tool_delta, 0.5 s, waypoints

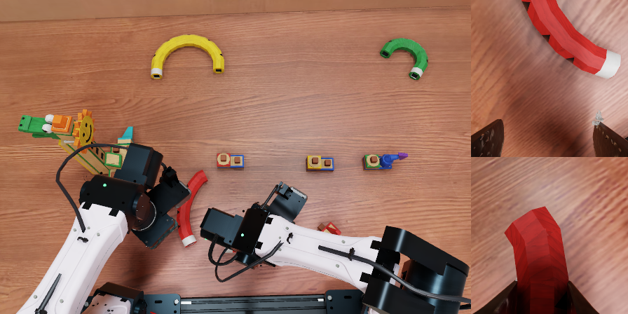R 75 844 163, 27 87 42, 83 1 -55, 29. L -175 806 149, 5 100 3, 73 -1 -69, 59. Camera 908, -1 94 34, 100 1 0

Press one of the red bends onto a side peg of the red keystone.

R631646482501502500471 L609598494490510572501
